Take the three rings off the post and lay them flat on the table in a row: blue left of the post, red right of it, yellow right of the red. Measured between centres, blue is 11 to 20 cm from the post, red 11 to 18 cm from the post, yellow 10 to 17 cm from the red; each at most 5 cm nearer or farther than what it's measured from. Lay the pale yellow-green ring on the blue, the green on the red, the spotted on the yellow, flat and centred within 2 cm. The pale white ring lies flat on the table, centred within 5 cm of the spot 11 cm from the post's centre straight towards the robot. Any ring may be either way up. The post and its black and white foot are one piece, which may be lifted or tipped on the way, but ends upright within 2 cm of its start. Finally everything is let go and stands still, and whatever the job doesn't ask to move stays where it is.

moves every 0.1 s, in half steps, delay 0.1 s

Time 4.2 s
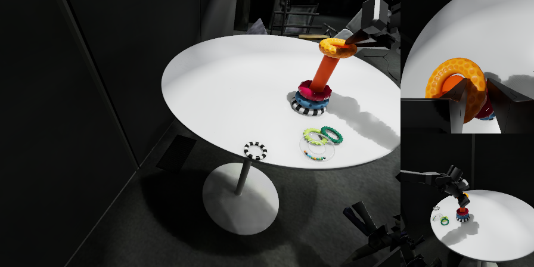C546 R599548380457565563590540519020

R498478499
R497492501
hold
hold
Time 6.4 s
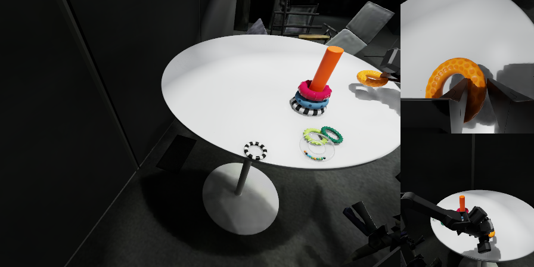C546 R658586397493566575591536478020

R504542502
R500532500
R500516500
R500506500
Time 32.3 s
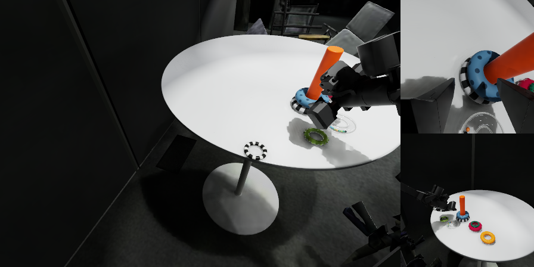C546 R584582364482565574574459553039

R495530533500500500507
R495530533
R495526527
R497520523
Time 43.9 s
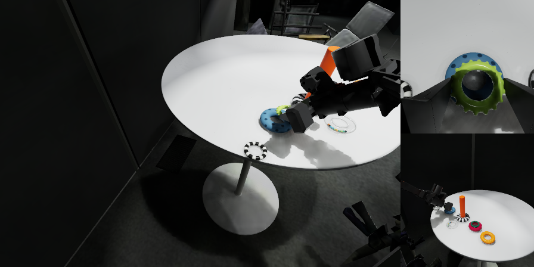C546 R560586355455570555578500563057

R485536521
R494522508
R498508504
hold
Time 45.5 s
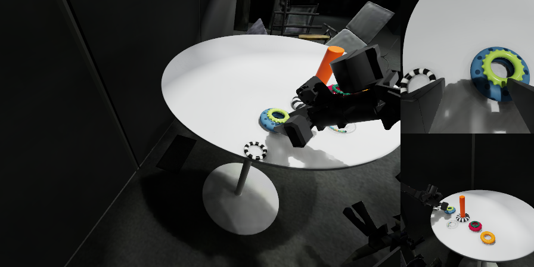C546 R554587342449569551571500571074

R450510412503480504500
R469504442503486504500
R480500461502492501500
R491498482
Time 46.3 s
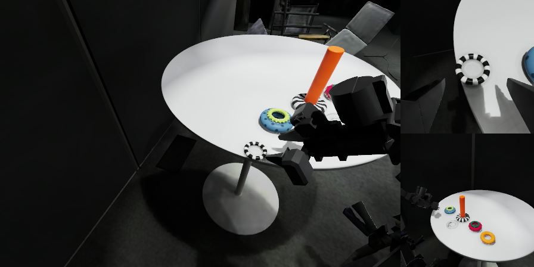C546 R545589325441567545561499580074

R498496499
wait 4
R489514508
R475524519
R468534524
R465538525
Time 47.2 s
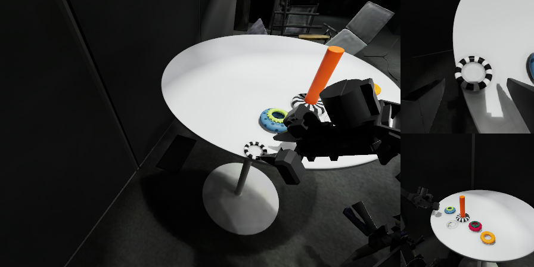C546 R542592327441567545561499580074

R471530521
R479522514
R490512506
R498504504
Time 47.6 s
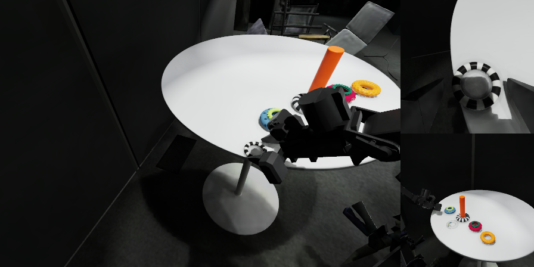C546 R537597330441567545561499580074

hold
hold
R500502500500498500476
R500502500500498500476
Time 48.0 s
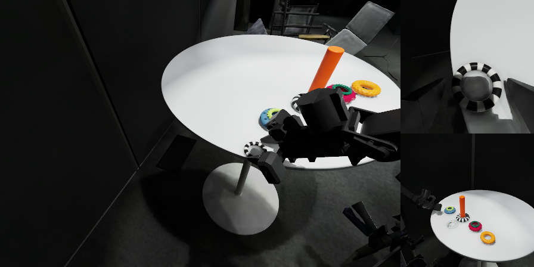C546 R536597331441567545561499580068

R500500500500500500488
R500500500499500502494
R500500500500500500494
R500500500500500500494
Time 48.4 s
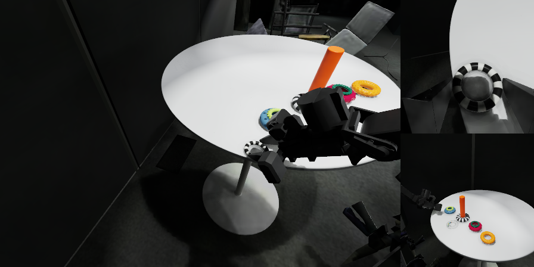C546 R536597331441567545560500580056

R503476499500500500504
R504452500
R525448508500504500500
R543456517502508501500
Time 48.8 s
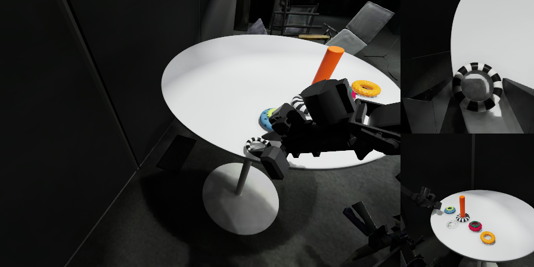C546 R537592331441567545561500579056

R579474531500514500500
R604482543500518500500
R623486553500522500500
R626484557500522500500
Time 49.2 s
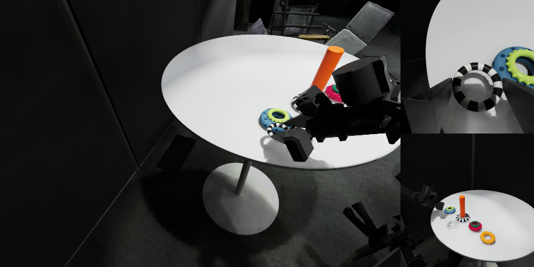C546 R554586338446567551569500573056

R628486558500522500500
R627488559500522500500
R626490561500524500500
R627492564500524500500
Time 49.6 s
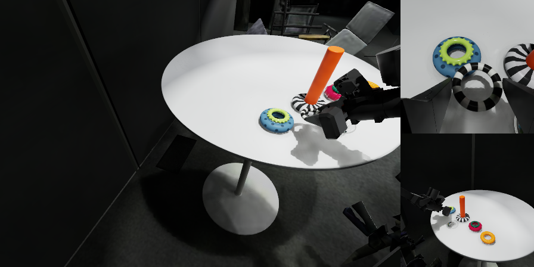C546 R579583350455566559579500561056

R627494564501524498500
R625496563501524498500
R623496567500522500500
R624498569500522500500
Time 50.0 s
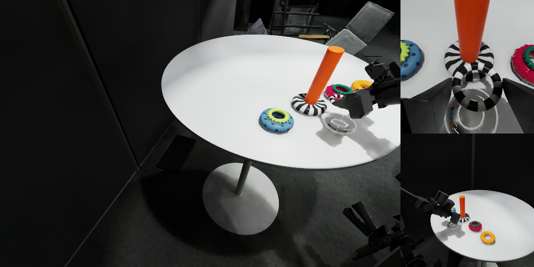C546 R604581364466566567589499546056

R621500570500522500500
R621500572500524500500
R618502573498522499500
R618504573500522500500
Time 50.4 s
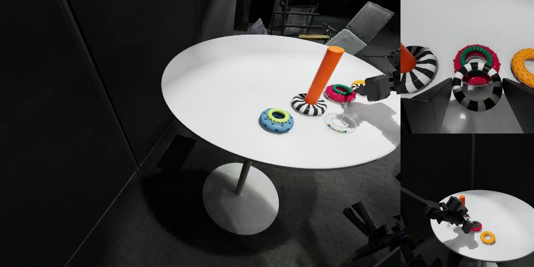C546 R628582378476566571595500532056

R600504564500518500500
R587504555500516500500
R557502538500510500500
R539504524500508500500
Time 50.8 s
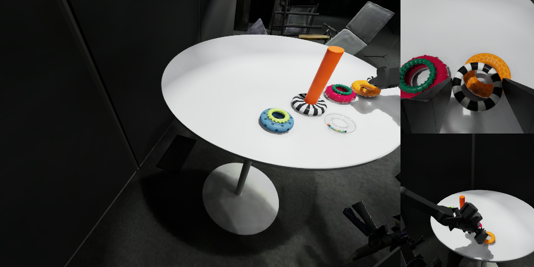C546 R647583390486567573598500520056

R516502513
R504502504
hold
hold
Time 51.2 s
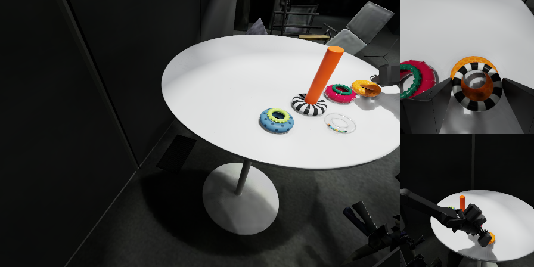C546 R651583392487567573598500518056

hold
R496514521
R494530542
R495536540
R498536526
R498522513
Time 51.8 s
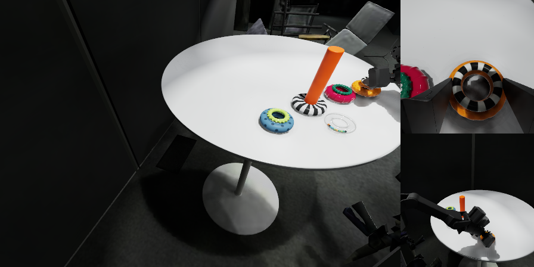C546 R650589398487567573598500518056

R500508504
hold
hold
hold
R500500500500500500531
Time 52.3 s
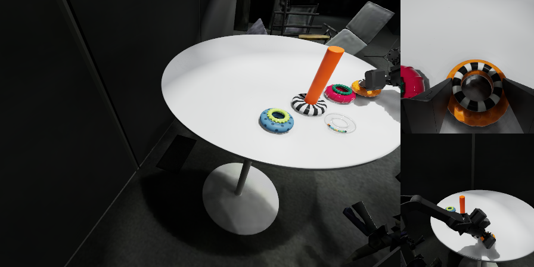C546 R650591399487567573598500518056

R498500499500500500531
R500500500500500500521
hold
R502480487
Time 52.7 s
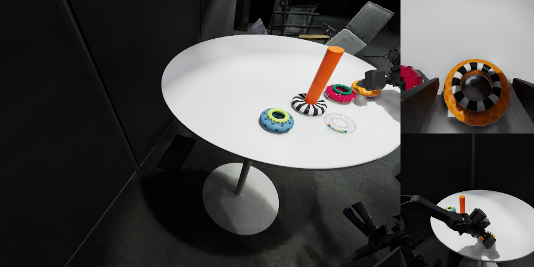C546 R650591399487567573598500518087

R504462475
R507442450
R509428433
R510430431
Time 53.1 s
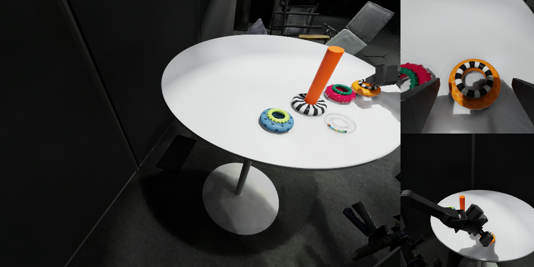C546 R651582393487567573598500517086

R509438437
R506458454
R505472469
R503488486
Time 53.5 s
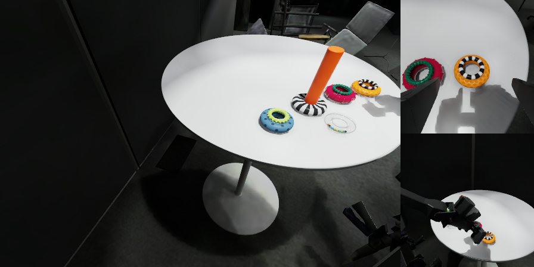C546 R653570382487566574599500517086

R501498494
hold
hold
hold
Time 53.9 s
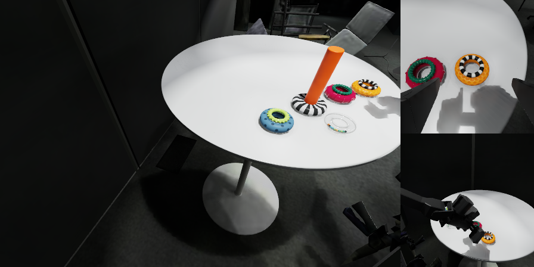C546 R653569381487567573598500517086

hold
hold
hold
hold
